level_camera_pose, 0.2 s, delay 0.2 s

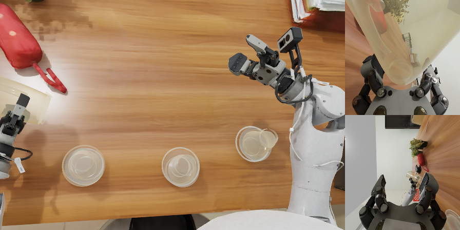R 271 572 359, -82 0 57, 0 100 0, 96. L -245 719 240, 23 3 97, 36 -93 -6, 103. Camera 864, 18 94 30, 98 -18 0
R568643340418500557500600500096 L439680310523503597536407494103

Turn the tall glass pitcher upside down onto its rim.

R568643340418500557500600500095 L439675311518499598486401501062
